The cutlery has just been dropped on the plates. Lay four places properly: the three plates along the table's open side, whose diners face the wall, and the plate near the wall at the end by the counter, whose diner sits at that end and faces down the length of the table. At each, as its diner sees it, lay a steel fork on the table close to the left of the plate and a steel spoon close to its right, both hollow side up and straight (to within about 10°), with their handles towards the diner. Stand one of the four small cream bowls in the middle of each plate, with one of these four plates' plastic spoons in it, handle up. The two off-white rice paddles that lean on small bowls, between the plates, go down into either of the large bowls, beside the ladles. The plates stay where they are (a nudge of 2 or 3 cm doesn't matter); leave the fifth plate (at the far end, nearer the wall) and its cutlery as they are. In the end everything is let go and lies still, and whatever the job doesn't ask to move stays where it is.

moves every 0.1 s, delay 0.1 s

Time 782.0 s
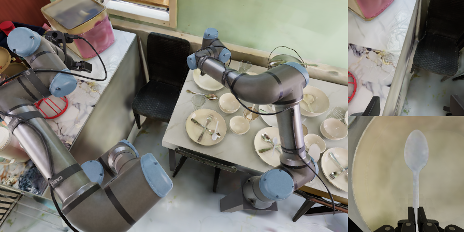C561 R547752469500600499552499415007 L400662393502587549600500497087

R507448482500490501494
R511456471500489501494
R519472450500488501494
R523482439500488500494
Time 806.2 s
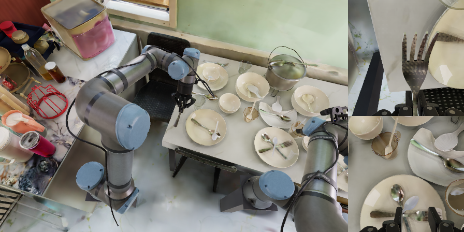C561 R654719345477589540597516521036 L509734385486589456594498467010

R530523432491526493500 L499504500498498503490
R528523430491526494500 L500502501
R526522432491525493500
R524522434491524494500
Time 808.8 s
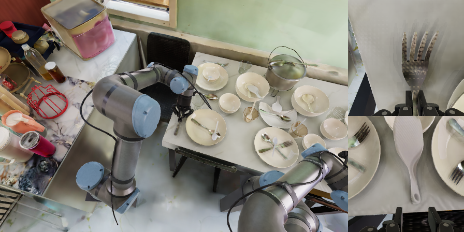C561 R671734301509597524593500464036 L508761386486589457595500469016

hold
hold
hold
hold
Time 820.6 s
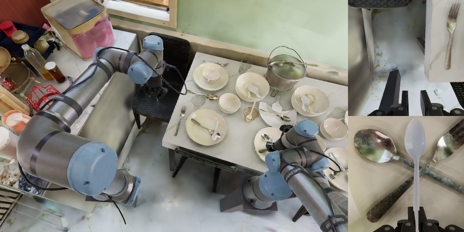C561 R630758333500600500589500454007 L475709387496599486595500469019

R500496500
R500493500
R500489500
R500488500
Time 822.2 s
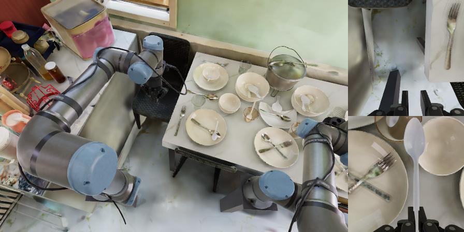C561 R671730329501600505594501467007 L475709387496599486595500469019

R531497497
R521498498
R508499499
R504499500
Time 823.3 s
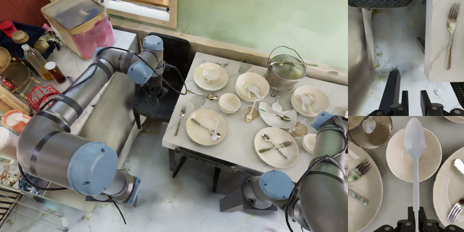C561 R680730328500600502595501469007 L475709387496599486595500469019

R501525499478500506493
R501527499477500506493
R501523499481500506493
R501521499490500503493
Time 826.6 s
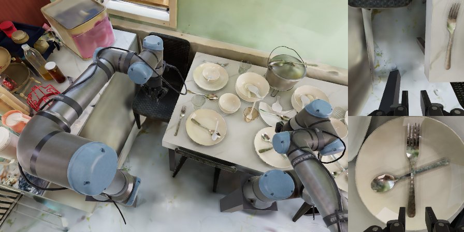C561 R629735342500600500528500404028 L475709387496599486595500469019

R497501501
hold
hold
hold
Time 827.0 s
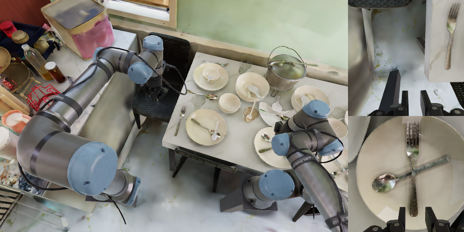C561 R629735343500600500526500404028 L475709387496599486595500469019

R500506499
R500511499
R500525499
R500534499
R501547499
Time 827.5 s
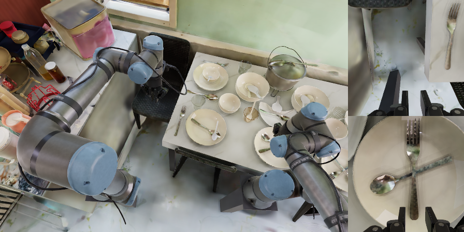C561 R629742343500600500526500404028 L475709387496599486595500469019

R501551499
R501545499
R500535499
R500521500
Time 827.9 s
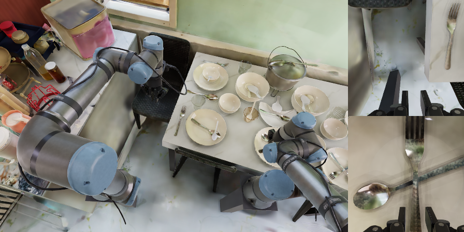C561 R629758343500600500527500404028 L475709387496599486595500469019

R500515499
R500506500500499500472
R500503499500499500472
R500500500500499500473
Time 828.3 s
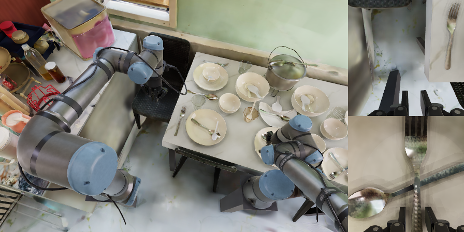C561 R629762342500600500527500404013 L475709387496599486595500469019

R500500500500500500487
R500500500500500500488
R500500500500500500488
R500497500
R500493500
R500489500
R500488501
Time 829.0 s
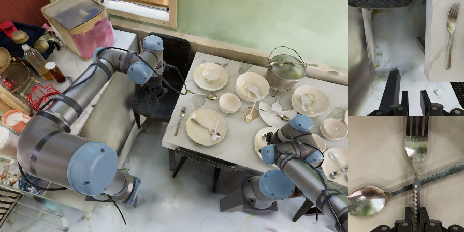C561 R629760342500600500527500404013 L475709387496599486595500469019

R500484501
R500480501
R500468500
R500460500
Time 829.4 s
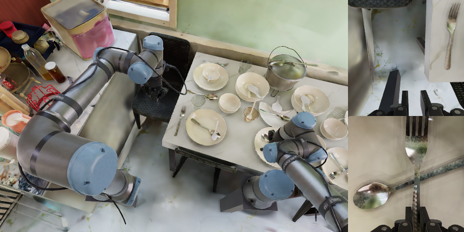C561 R629753342500600500527500404013 L475709387496599486595500469019

R500457500
R500462501
R500475500
R500484501
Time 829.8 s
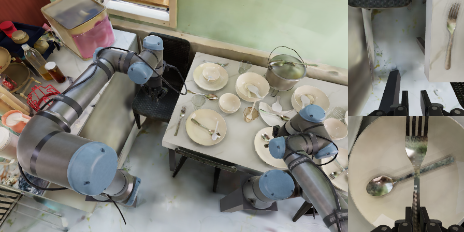C561 R629739342500600500527500404013 L475709387496599486595500469019

R500494500
R500496501
hold
hold
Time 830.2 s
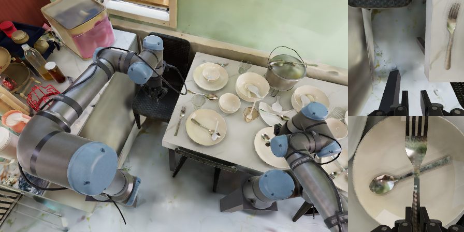C561 R629738342500600500527500404013 L475709387496599486595500469019

R495499500500497500490
R491499499500493500490
R478500499500484500490
R469501498500477500490
R456501497500469500490
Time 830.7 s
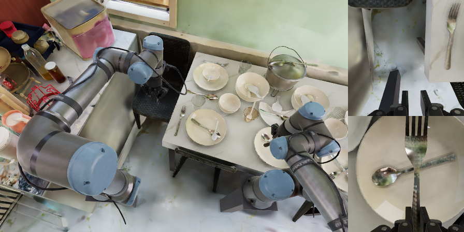C561 R622738342500600500543500409013 L475709387496599486595500469019

R451500496500465500490
R449506496500461500490
R451511496500459500490
R465519497500462500490
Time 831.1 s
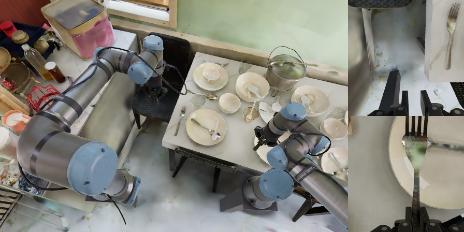C561 R605739342500600500579500438013 L475709387496599486595500469019

R477522498500466500490
R492523499500478499490
R496520500500485500490
R500527500500495500490
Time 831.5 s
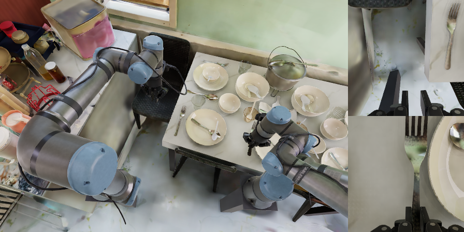C561 R599747341500600500594500467013 L475709387496599486595500469019

R500536500
R500539499
R500534500
R501524499
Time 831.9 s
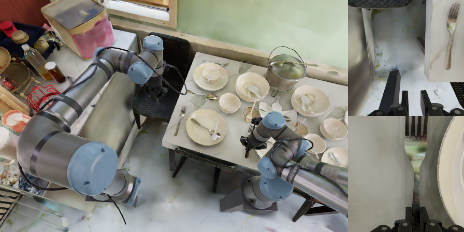C561 R599759342500600500595500468013 L475709387496599486595500469019

R501517499
R501508499500500500514
R500504500500500500509
R500501500500500500509
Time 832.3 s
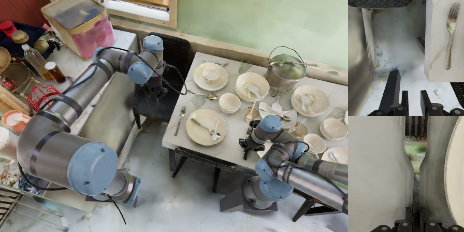C561 R599763341500600500595500468021 L475709387496599486595500469019

hold
hold
hold
hold
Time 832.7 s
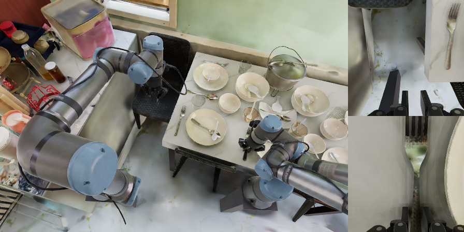C561 R599763341500600500595500468021 L475709387496599486595500469019

R500495500
R500490500
R500477500500498500500
R500469500500497500500
R503457500500488500500
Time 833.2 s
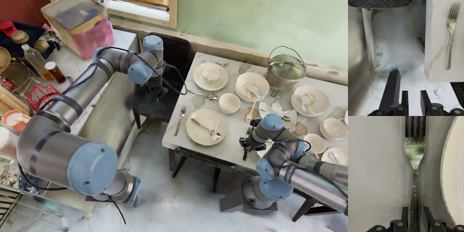C561 R599757341500600500595500470021 L475709387496599486595500469019

R506453500500480500500
R520454501500471500500
R531459501500469500500
R553473502500467500500
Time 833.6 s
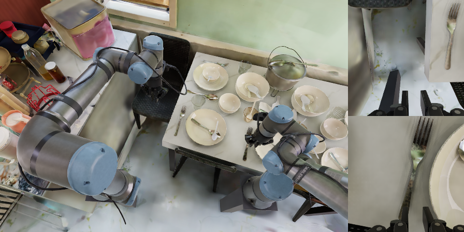C561 R605741341500600499600500500021 L475709387496599486595500469019

R564483502501467500500
R572493501500468500500
R569494501500469500500
R558496501500475500500
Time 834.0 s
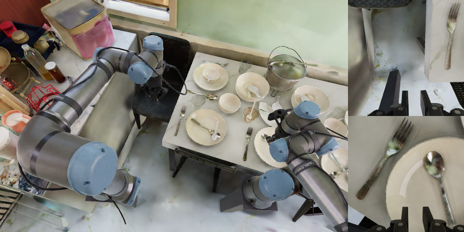C561 R628736341500600500592500540021 L475709387496599486595500469019

R548497501500479500500
R530498501500487500500
R520499501500491500500
R508499501
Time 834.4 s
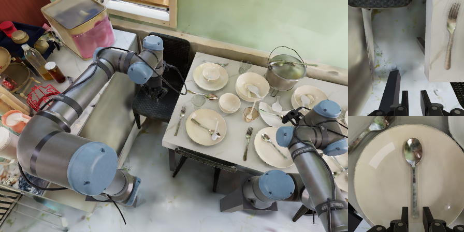C561 R641736341500600500582500557021 L475709387496599486595500469019

R504499500
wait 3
R500505500
R499510501
R498525502
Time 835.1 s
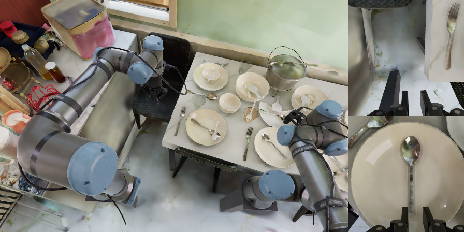C561 R642737341500600500581500558021 L475709387496599486595500469019

R496535502
R497547501
R497551501
R499545501
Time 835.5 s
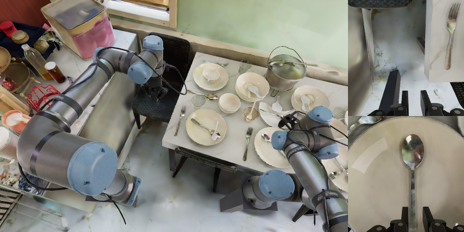C561 R641751342500600500581500558021 L475709387496599486595500469019

R499536500
R500521500
R500516499
R500506500500500500478
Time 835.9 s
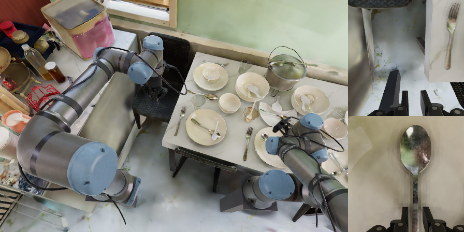C561 R641761342500600500581500558021 L475709387496599486595500469019

R500503500500500500478
R500500500500500500480
R500500500500500500493
R500500500500500500493
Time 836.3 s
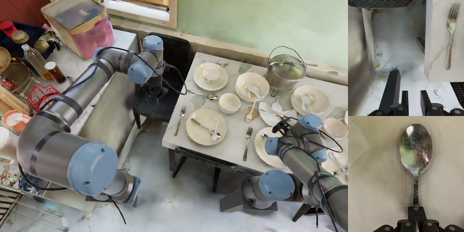C561 R641762342500600500581500558007 L475709387496599486595500469019

R500500500500500500493
R500497500
R500494500
R500489501
R500488501
R500483501
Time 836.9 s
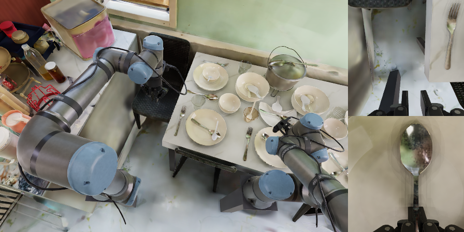C561 R641759342500600500581500558007 L475709387496599486595500469019

R500480500
R500468500
R500460500
R500457501
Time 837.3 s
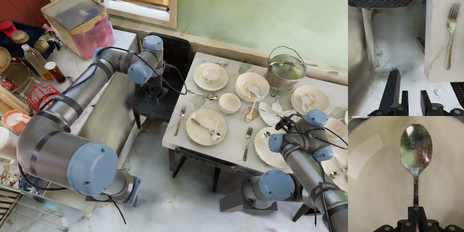C561 R641749342500600500581500558007 L475709387496599486595500469019

R500462501
R500475501
R500483501
R500494500
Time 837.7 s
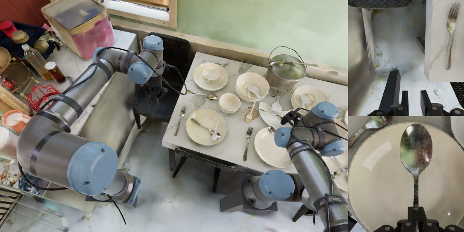C561 R641739342500600500581500558007 L475709387496599486595500469019

R500496500
hold
hold
R506500498500502500493
R512500495500503500493
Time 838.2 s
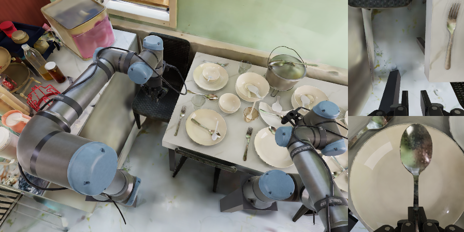C561 R641738342500600500581500558007 L475709387496599486595500469019

R528500490500506500493
R539500486500508500493
R557500479500513500493
R566500475500515500493
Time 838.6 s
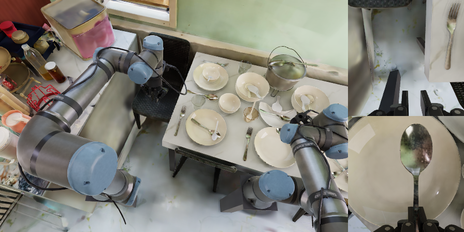C561 R654738337500600500587500550007 L475709387496599486595500469019

R575500471500517500493
R577500471500517500493
R578500471500517500493
R578500471500517500493
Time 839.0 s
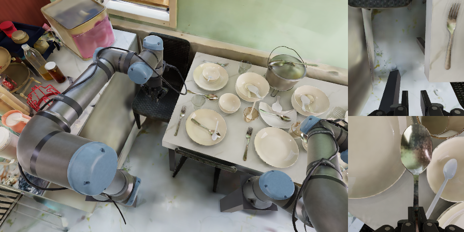C561 R681738326500600500595500530007 L475709387496599486595500469019

R577500470500517500493
R577500470500518500493
R577500470499517500493
R578501471499517500493
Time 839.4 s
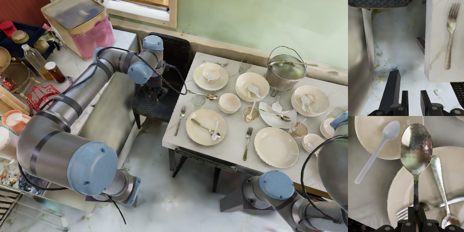C561 R708738314500600500600500509007 L475709387496599486595500469019

R578501470500517500493
R577501470500518500493
R573503472500517500493
R570505474500516500493
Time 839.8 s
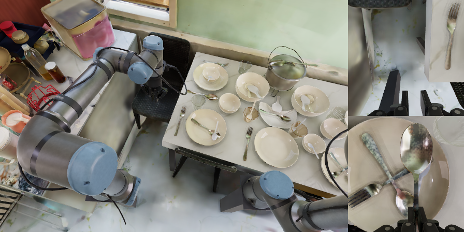C561 R736738303500600500599500487007 L475709387496599486595500469019

R553517479500515500493
R539526484500514500493
R517543493500510500493
R509551497500506500493
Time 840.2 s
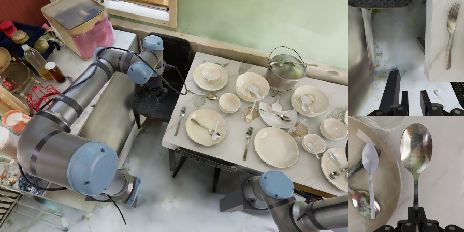C561 R752746297500600500596500470007 L475709387496599486595500469019

R500549500
R500540500
R500525500
R499518500
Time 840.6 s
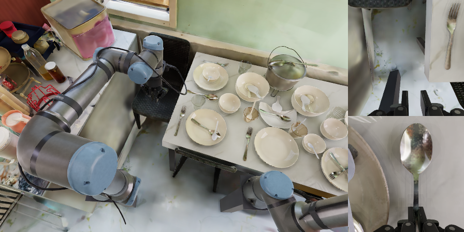C561 R752761296500600500595500469007 L475709387496599486595500469019

R500508500500500500514
R499504500500500500509
R500501500500500500509
hold
